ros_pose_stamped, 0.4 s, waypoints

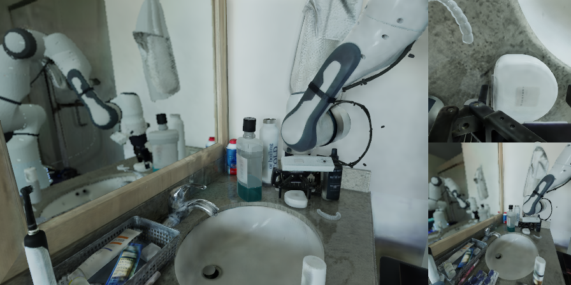R 446 -282 18, 4 -7 -100, 90 43 1, 88. Camera 265 457 401, 53 -81 -25, -84 -54 -4
pose: {position: {x: 0.4465, y: -0.2818, z: 0.0177}, orientation: {x: 0.534, y: 0.844, z: -0.020, w: 0.038}}
gripper: {position: 0.0876}

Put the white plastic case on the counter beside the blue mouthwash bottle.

pose: {position: {x: 0.4320, y: -0.2587, z: 0.1060}, orientation: {x: 0.539, y: 0.841, z: -0.022, w: 0.038}}
